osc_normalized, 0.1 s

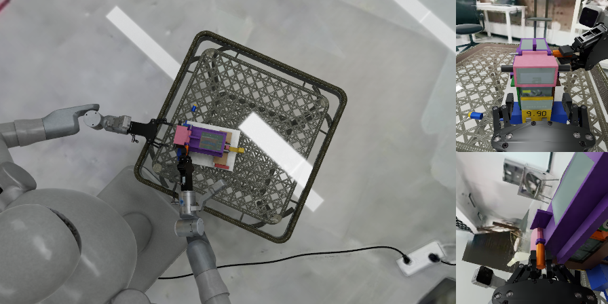R 404 9 141, 65 75 -8, 18 -26 -95, 11. L 402 106 104, 56 -82 -6, -82 -57 0, 69. Camera 414 -191 1491, 7 7 -99, 71 -70 0

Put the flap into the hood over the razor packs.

[0.000, 0.000, 0.000, 0.000, 0.000, 0.000, 1.00, 0.007, 0.016, 0.163, 0.004, 0.036, 0.030, 0.19]
